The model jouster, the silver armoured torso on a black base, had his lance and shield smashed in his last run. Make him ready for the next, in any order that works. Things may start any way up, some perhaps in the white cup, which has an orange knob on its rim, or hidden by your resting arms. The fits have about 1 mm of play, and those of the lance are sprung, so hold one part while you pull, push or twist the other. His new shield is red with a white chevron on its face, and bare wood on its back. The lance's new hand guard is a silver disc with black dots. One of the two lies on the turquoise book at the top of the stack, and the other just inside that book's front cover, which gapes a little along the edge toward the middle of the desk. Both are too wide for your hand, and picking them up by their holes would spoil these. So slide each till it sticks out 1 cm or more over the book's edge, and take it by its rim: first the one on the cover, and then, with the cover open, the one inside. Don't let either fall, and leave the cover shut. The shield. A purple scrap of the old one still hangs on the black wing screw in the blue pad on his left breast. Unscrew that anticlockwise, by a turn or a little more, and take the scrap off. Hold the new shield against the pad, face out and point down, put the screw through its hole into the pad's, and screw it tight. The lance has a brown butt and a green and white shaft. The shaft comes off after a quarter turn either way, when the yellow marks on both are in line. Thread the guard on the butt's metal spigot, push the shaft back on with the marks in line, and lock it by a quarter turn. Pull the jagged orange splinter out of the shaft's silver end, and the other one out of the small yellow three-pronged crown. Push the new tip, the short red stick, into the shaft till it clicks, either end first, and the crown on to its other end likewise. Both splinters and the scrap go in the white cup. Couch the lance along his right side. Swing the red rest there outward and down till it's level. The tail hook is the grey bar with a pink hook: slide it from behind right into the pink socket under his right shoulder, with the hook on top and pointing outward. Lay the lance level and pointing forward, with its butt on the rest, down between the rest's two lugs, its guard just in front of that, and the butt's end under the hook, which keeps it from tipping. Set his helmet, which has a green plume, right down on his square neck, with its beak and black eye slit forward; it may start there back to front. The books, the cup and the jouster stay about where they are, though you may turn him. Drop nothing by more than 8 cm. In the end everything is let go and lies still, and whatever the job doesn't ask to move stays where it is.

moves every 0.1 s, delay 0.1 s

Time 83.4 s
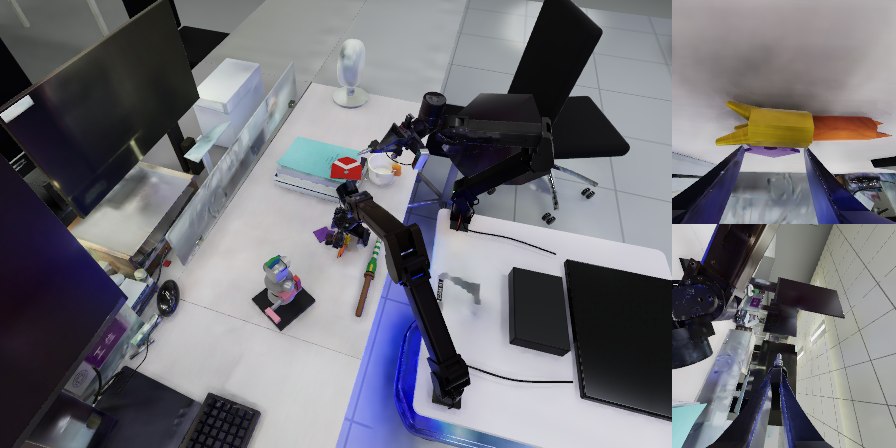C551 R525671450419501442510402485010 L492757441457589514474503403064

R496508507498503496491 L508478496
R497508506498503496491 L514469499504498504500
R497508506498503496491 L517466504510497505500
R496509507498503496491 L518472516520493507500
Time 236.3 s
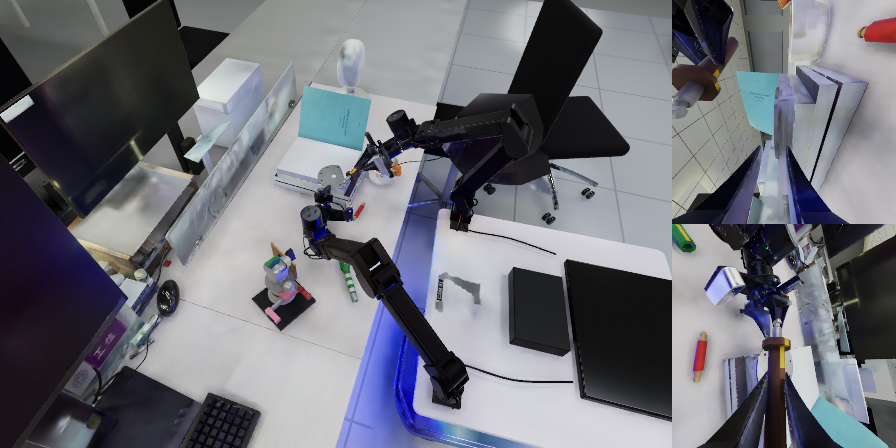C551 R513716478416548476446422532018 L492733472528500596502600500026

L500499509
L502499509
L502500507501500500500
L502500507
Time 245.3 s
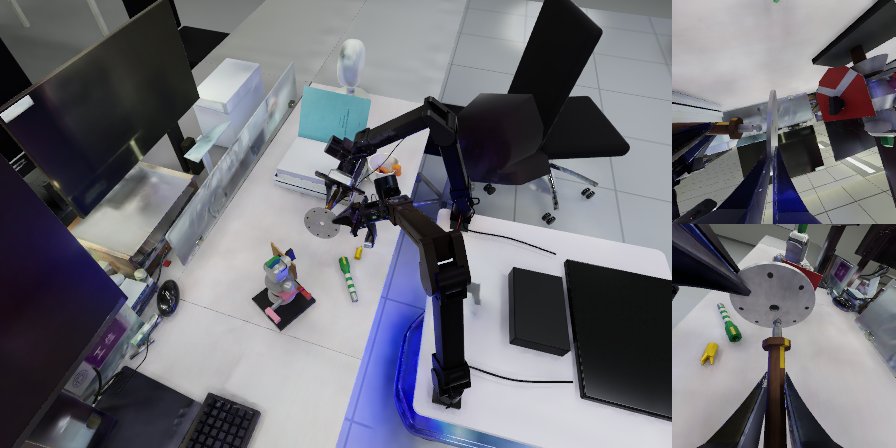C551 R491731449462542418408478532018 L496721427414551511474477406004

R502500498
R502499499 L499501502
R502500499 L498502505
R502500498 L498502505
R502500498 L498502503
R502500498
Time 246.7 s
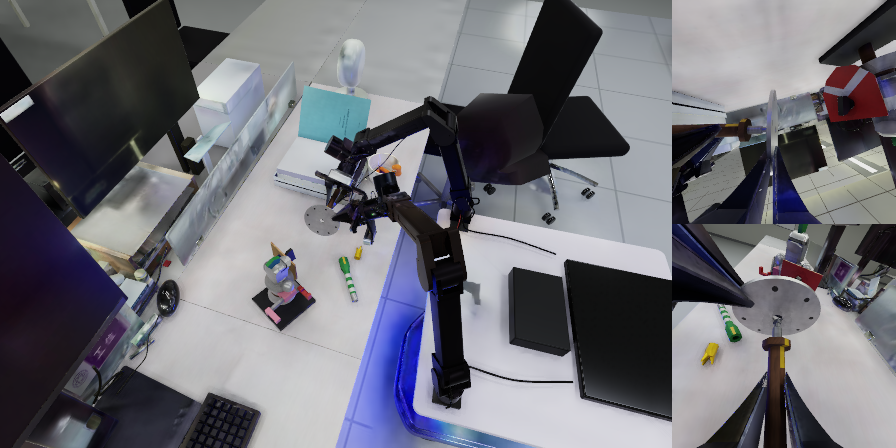C551 R491731449462543418408478532018 L496722431414551511474476407004

R502499498 L500497502
R502499499 L499499501
R502500499 L498501501
R502499498 L498504500
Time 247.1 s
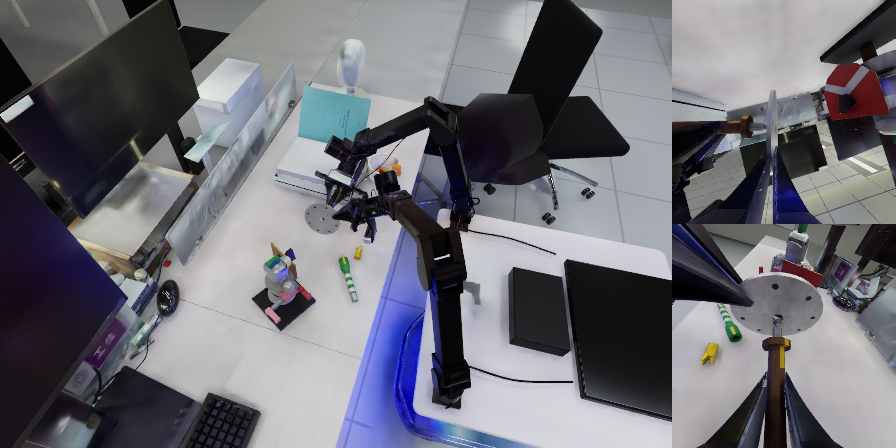C551 R491731449462542418408478532018 L496721432414551511474476406004

R502499498 L498504500
R502499498 L500503500
R502499499 L502504499
R502499499 L503503499
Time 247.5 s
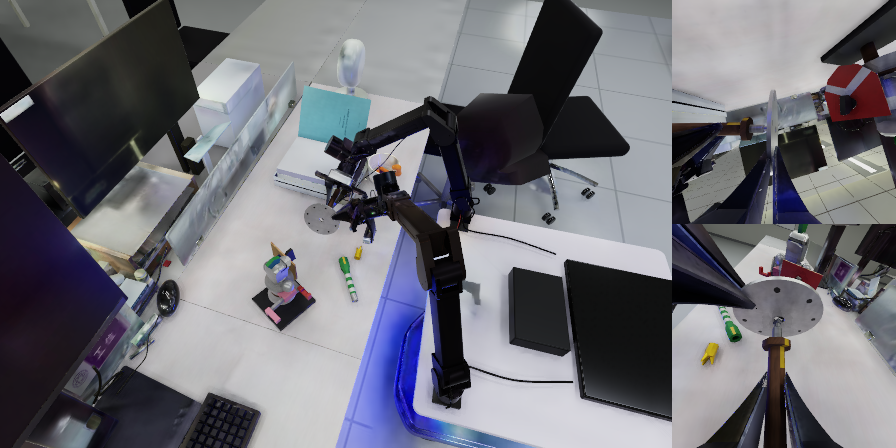C551 R491731449462542418408478532018 L496722432414551511474476406004

R502499498 L504501499
R502499498 L504498500
R502499499 L502497500
R502499499 L500498500
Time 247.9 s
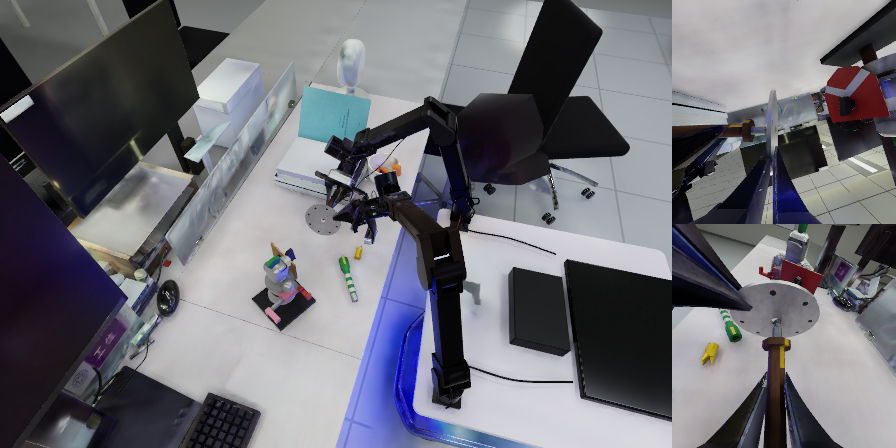C551 R491731449462543418408478532018 L496723432414551510474476407004

R502499498 L499499501
R502499498 L501501506
R502499498 L502502510502501500497
R502499498 L503503508
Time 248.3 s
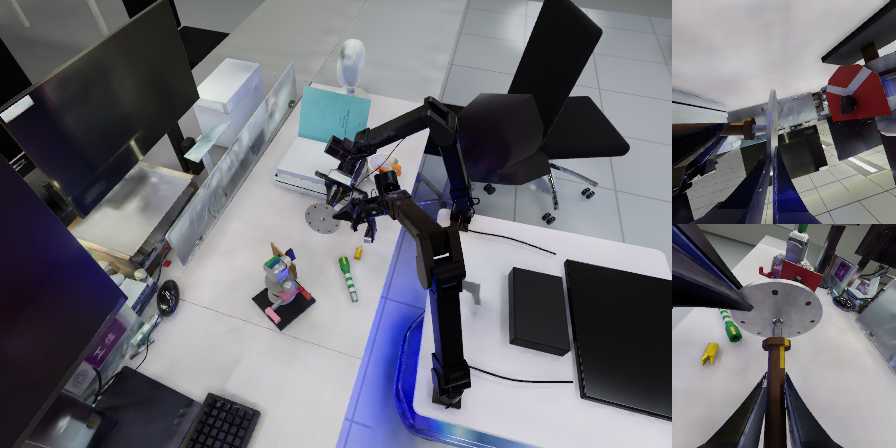C551 R491731449462543418408478532018 L496722433414550511474476406004

R502499498 L504501509
R502499498 L503501509
R502499498 L503502507
R501499498 L504502508
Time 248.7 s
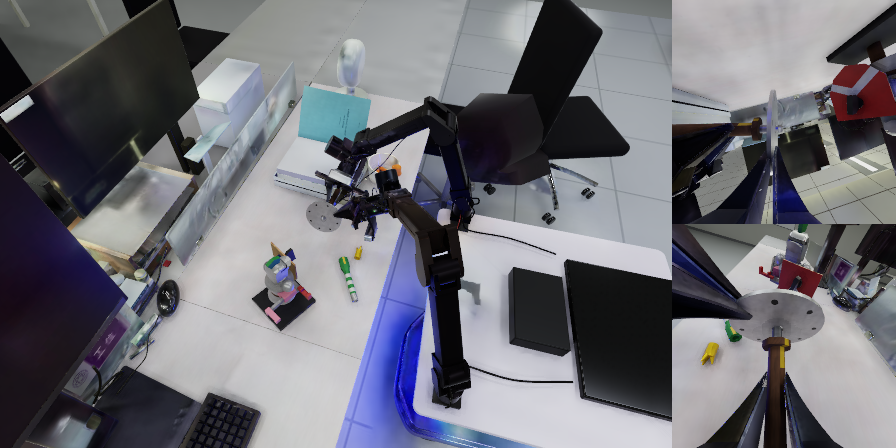C551 R491731449462543418408478532018 L497723435414550511474475407004

R501498498 L505502510
R502498497 L505502510502501498497
R502498497 L504501506502501498497
R501499498 L501501502
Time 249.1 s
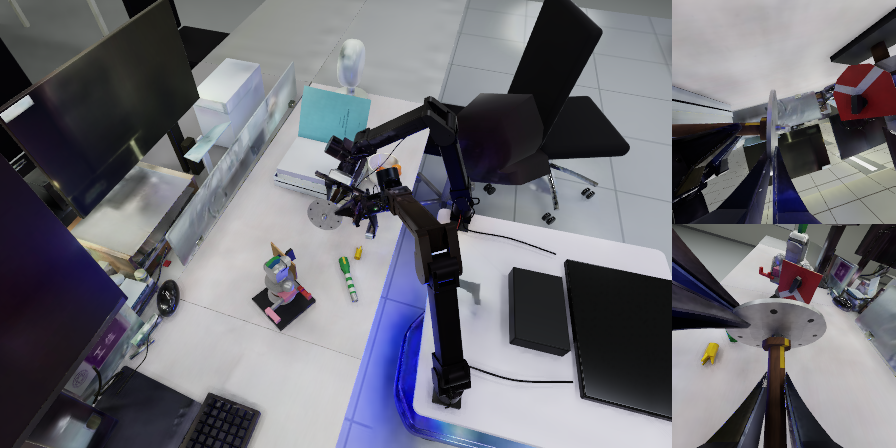C551 R491731449462542418408478532018 L498724438414550511474476406004

hold
hold
hold
hold
hold
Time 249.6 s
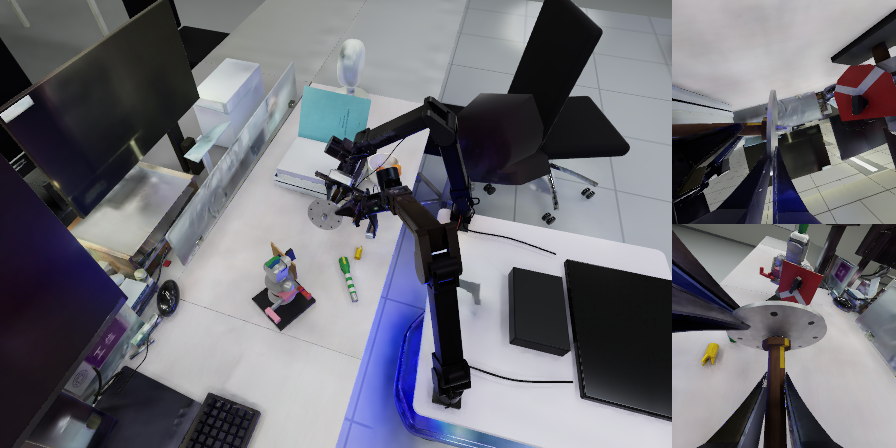C551 R491731449462542418408478532018 L498724438414550511474476406004

hold
hold
L500500500500500500514
L500500500500500500514
L500500500500500500511
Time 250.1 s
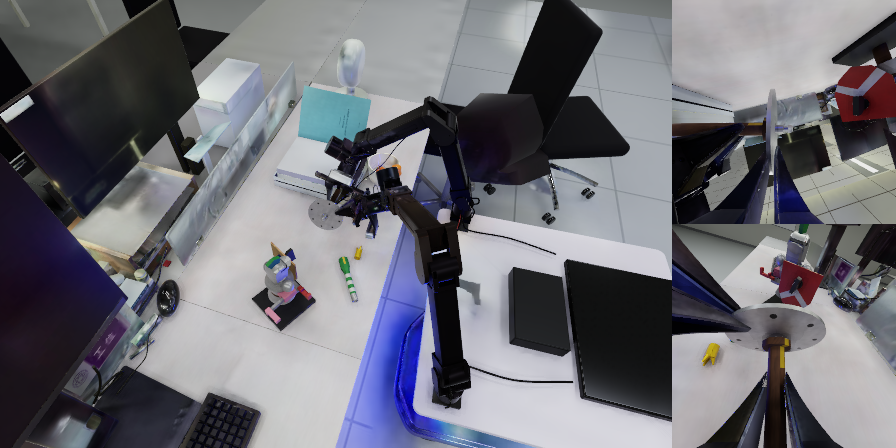C551 R491731449462542418408479532018 L498724438414550511474477406005

hold
hold
hold
hold
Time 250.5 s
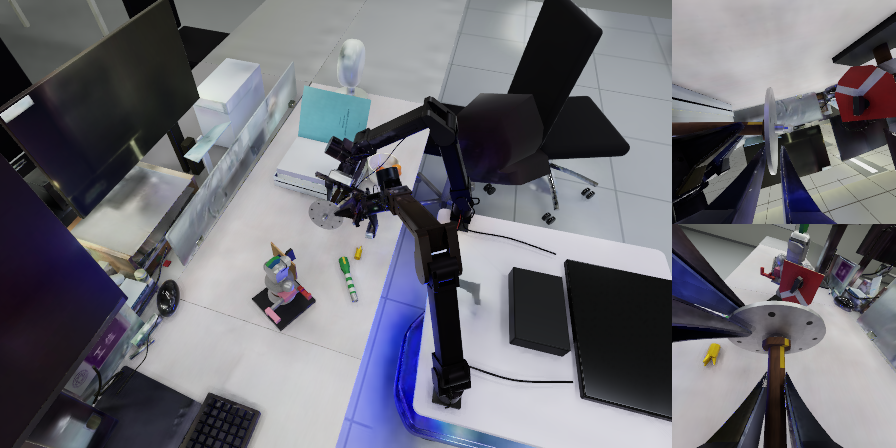C551 R491731449462542418407479532018 L498724438414550511474477406016

hold
hold
L510495498
L520490496
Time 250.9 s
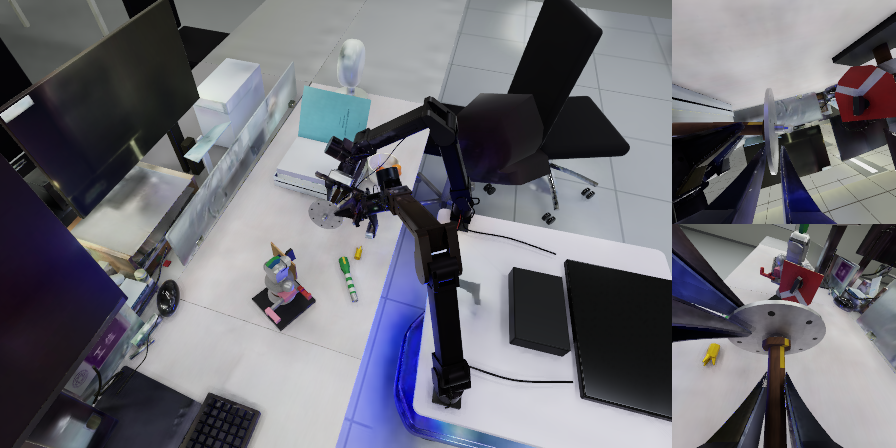C551 R491731449462542418407479532018 L498724438414551511474477406016

L525488493504498497500
L523489489508495495500
L512500483515489489500
L505510480521485483500
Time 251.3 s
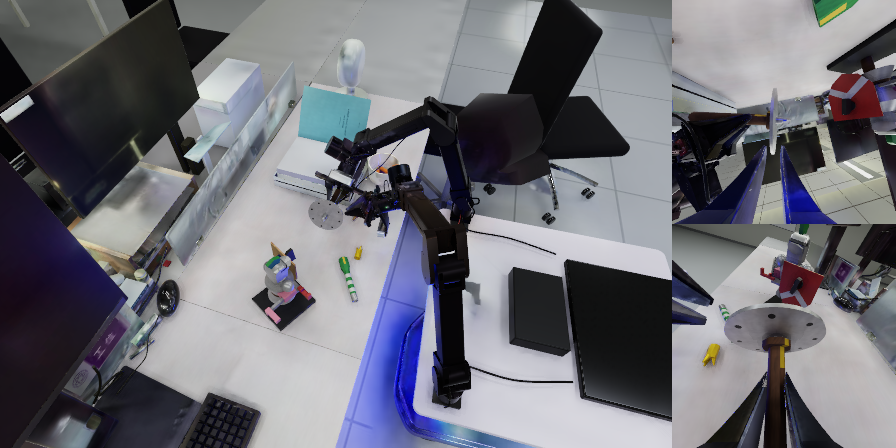C551 R491731449462542417407479531018 L505720436416553512475481405016

L502517478524482480500
L501518477524481480500
L501517478523480480500
L503516480523479480500
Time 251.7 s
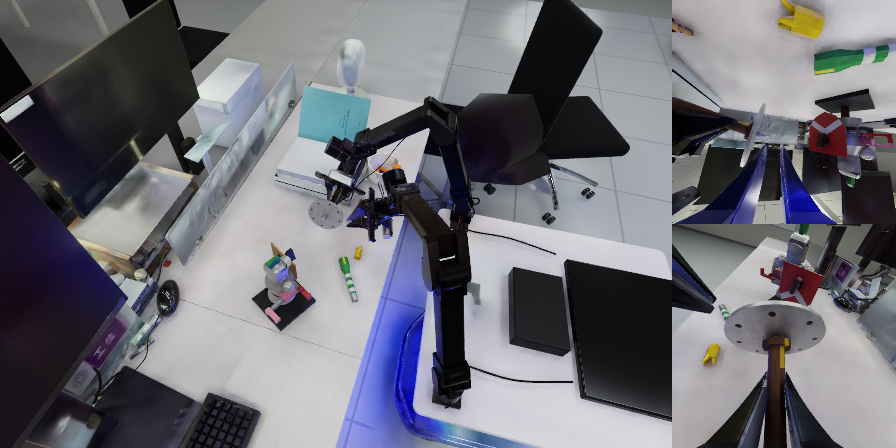C551 R491731449462542417407479531018 L506724429426566511495511401016

L503516480522478480500
L503517480521477480500
L503516480520476480514
L504516481520475480514
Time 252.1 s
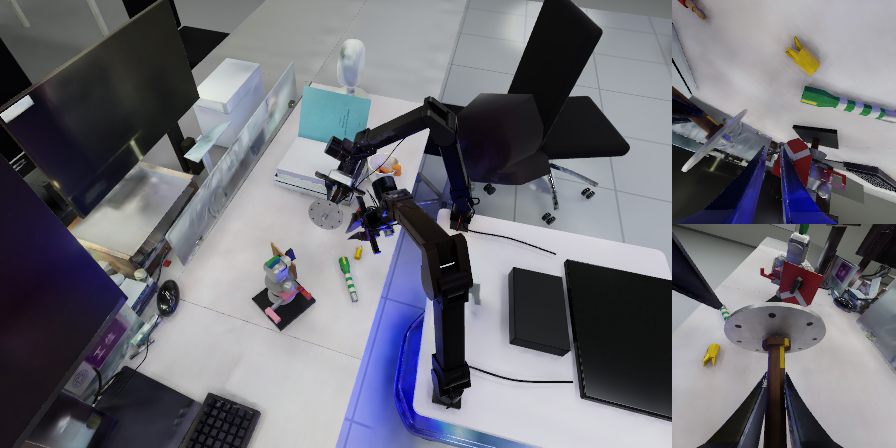C551 R491731449462542417407479531018 L506729420442580513532537413019

L504516481519475480518
L504515481518474480511
L504515482517474480506
L504515483516473480500
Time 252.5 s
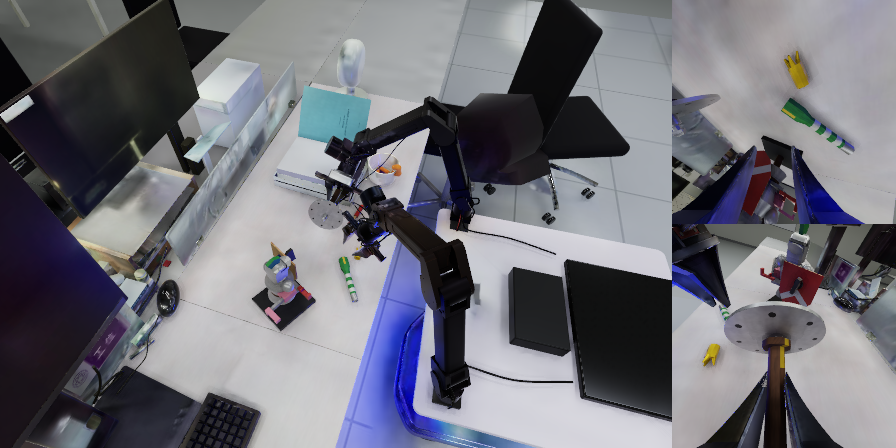C551 R491731449462542417407479531018 L506734412457589515566543438038

L504515483515473480500
L504514484514472480500
L505513484513472480500
L505513484513472479500
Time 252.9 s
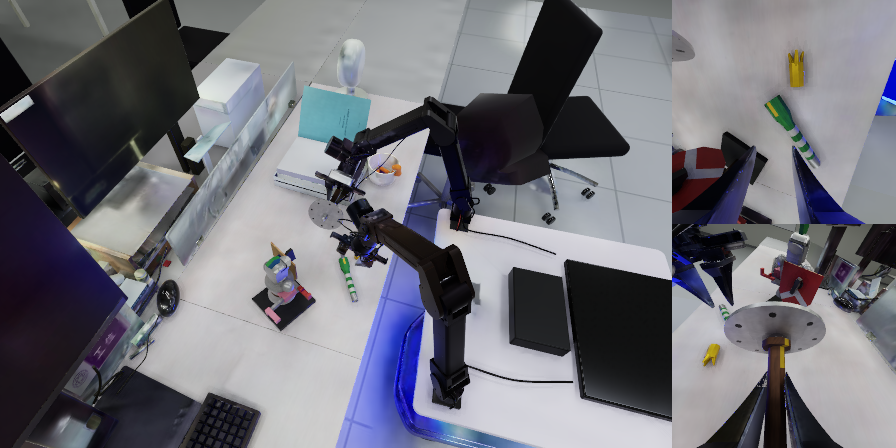C551 R491731449462542417407479531018 L506739405472594519591532473039

L505513485512473480500
L505512487511474481500
L504510490509478484500
L504508492507482486500
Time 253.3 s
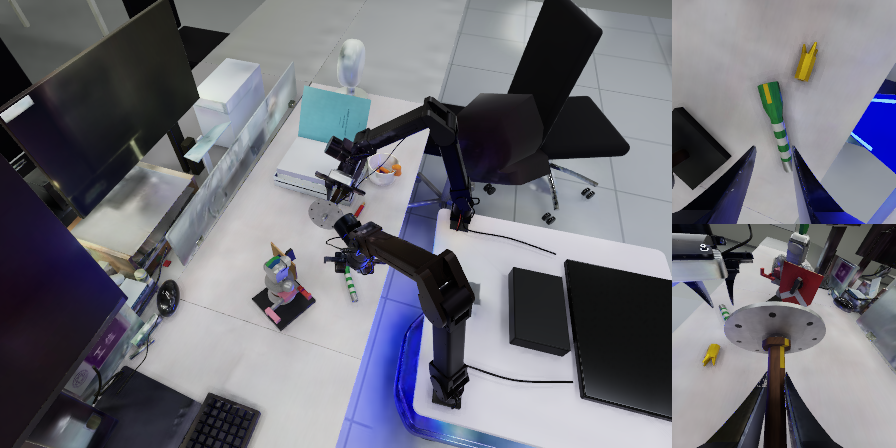C551 R491731449462542417407479531018 L507743398486596524599512509039

L503505495505488490500
L504503497504492493500
L504502499503496496500
L504501501502498497500
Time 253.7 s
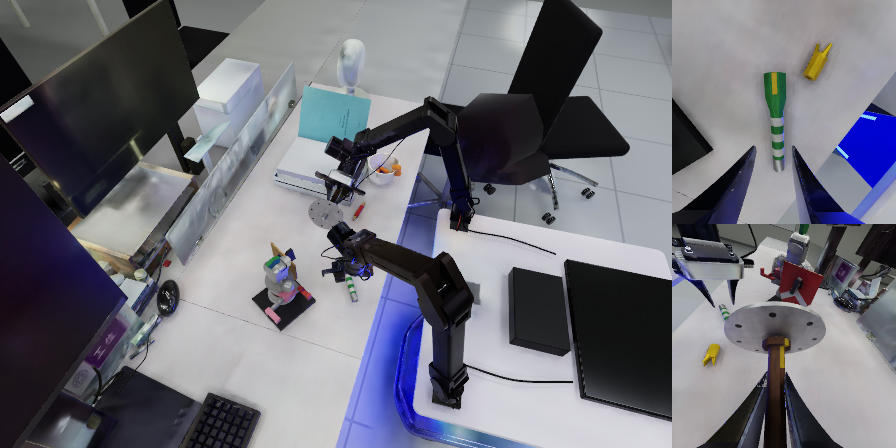C551 R491731449462542417407479531018 L507744396491596527597502525039

L503501501
L503501501
L503501501
L503501501
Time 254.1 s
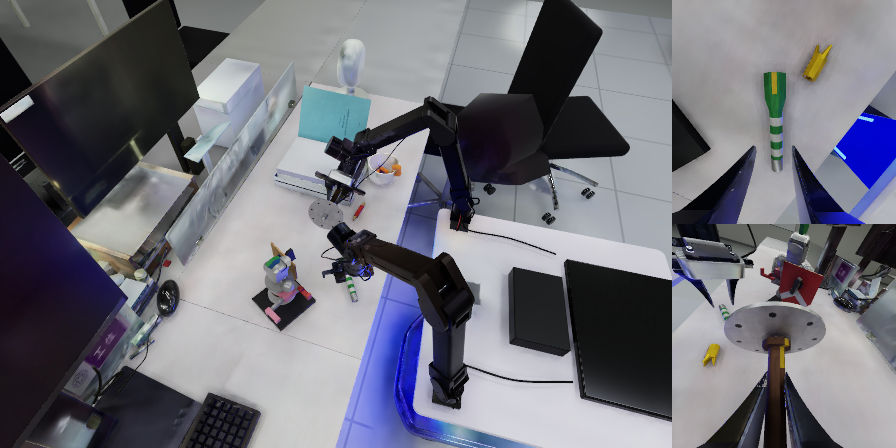C551 R491731449462542417407479531018 L507745396492596528597501526039

L503501501
L502501501
hold
hold
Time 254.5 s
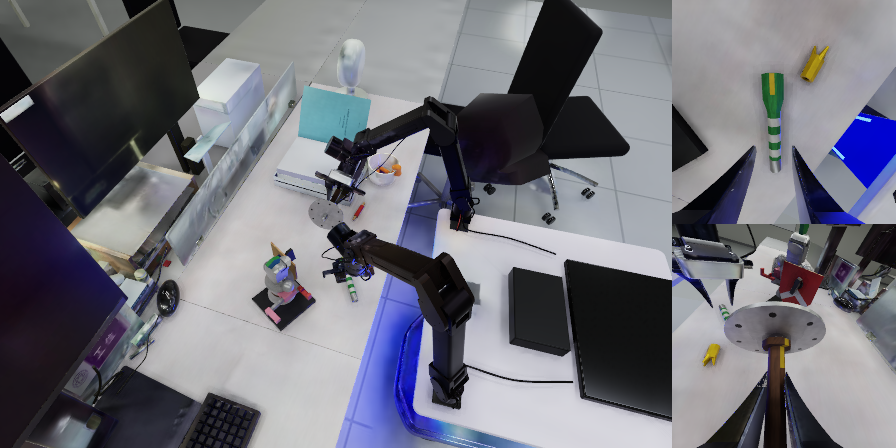C551 R491731449462542417407479531018 L507745396493596528597499526039

hold
L500510502
L500518504502500501500
L499515503
L498513504
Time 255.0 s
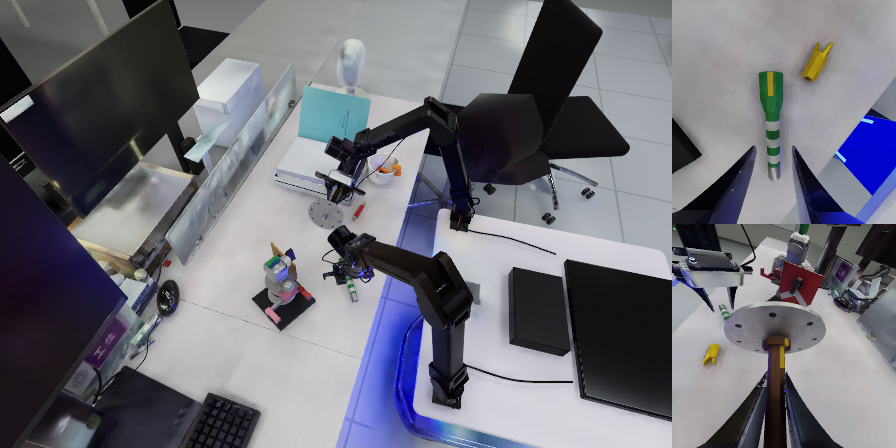C551 R491731449462542417407479531018 L507748396493595529597500526039

L498513506
L500513504
L500511503501500500500
L500509503
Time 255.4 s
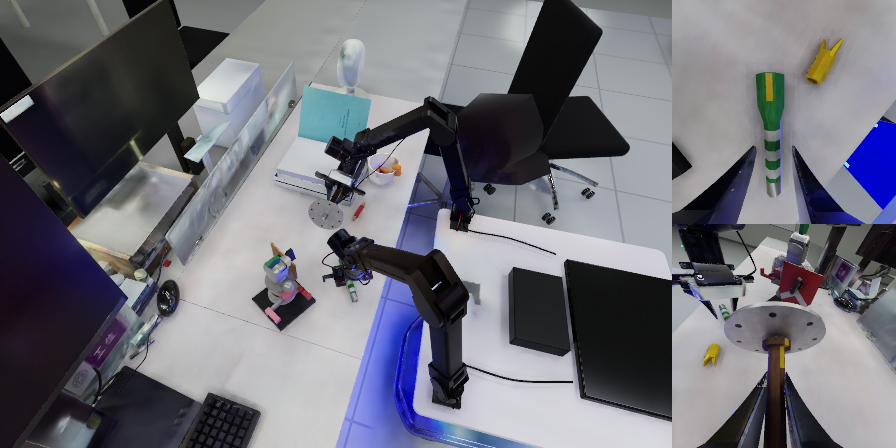C551 R491731449462542417407479531018 L507752398492595530597500526039

L500510503
L499509503
L500509503
L500508503
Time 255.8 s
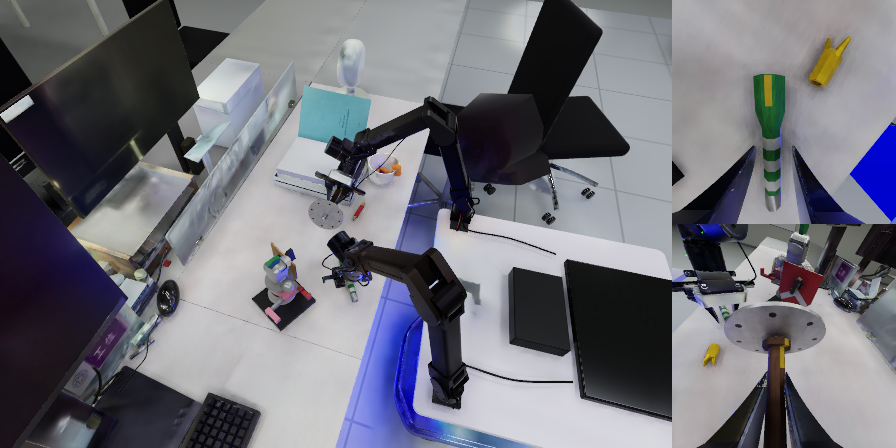C551 R491731449462542417407479531018 L506755399492595531596500526039

L501506502
L501503501
L501502501500500500461
L501502500500500500461
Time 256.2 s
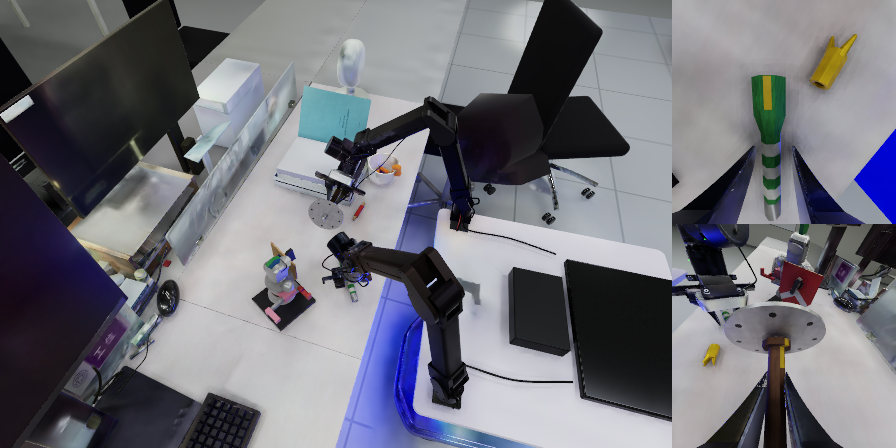C551 R491731449462542417407479531018 L506756399492595531596500526032

L501502500499500500474
L501502500499500500483
L501502500499500500483
L501502500499500500483
L501500500
L501499500
hold
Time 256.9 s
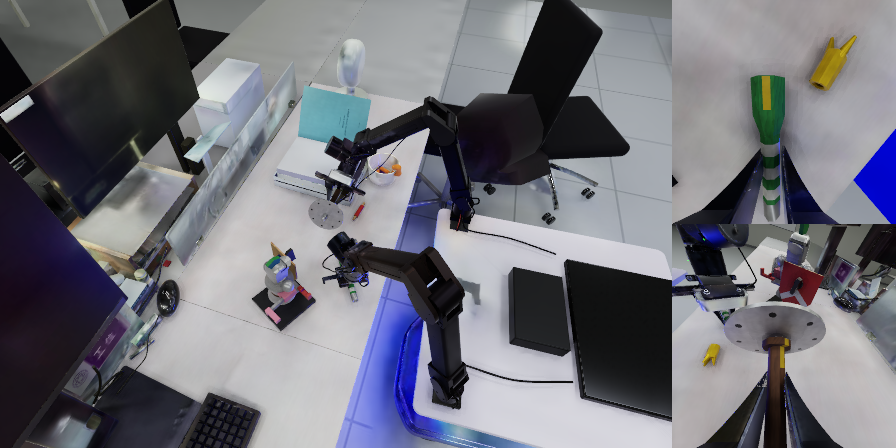C551 R491731449462542417407479531018 L507756399492595531596500527018

hold
hold
hold
hold
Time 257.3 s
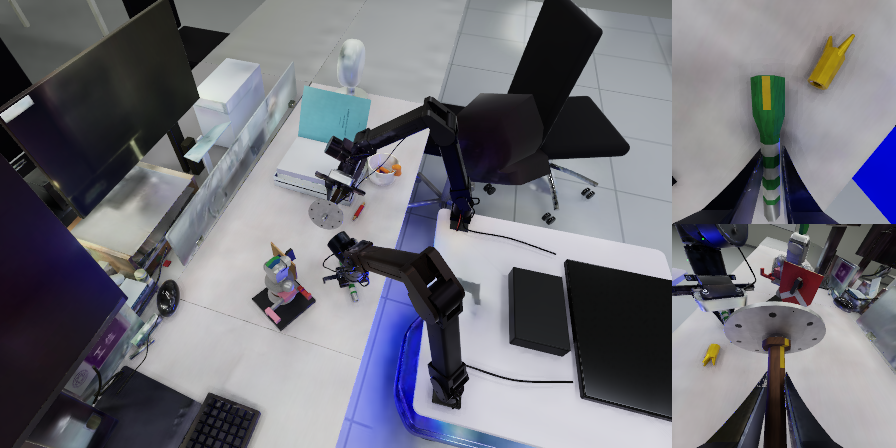C551 R491731449462542417407479531018 L507756399492595531596499527018

hold
hold
hold
L500489499
L500479499
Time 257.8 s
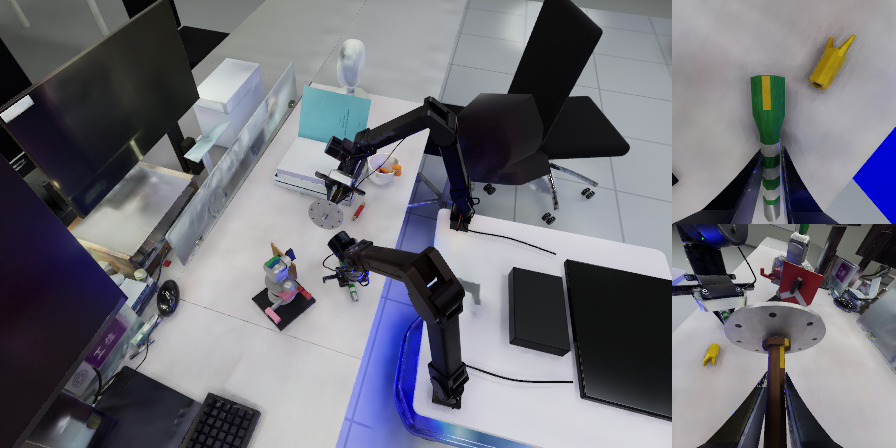C551 R491731449462542417407479531018 L507756399492595531596500527018

L500467496502503505490
L499462493503505509490
L498463486505510518490
L498468480506514524490
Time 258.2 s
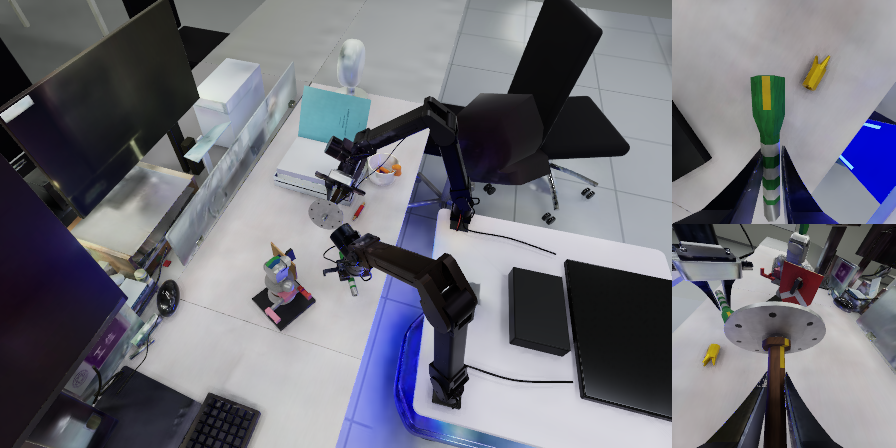C551 R491731449462542417407479531018 L506744398485593534597507523018

L496468478506516529490
L493466481507516531490
R505495492498499495490 L492465481505515532490
R509490483496497490490 L492465481504514532490
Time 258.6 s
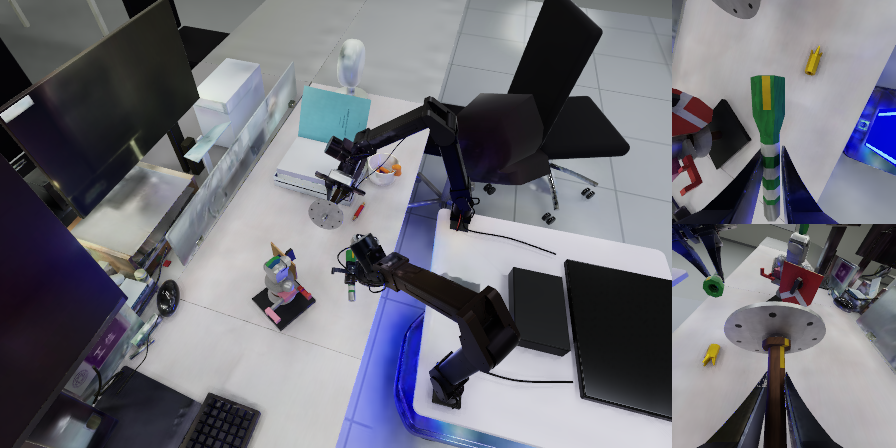C551 R492731449463542417407480531018 L507732389463581546592538507017

R516482470494495483490 L491464480502512533490
R521477462492494478490 L491464480501510534490
R526474457490493474490 L492463479500508535490
R527473455490493472490 L492462479499506535490
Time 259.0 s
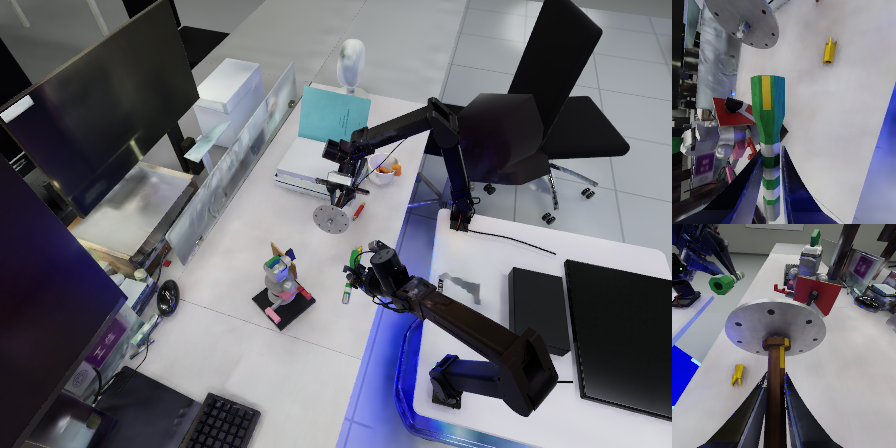C551 R496726439474543413404497527018 L506721382445564554574567496017

R527472455491493470490 L493461478498504536490
R527473454493493469490 L493460477497502536490
R527476457495494468490 L493462478496500534490
R526477459497495468490 L494463479496498533490
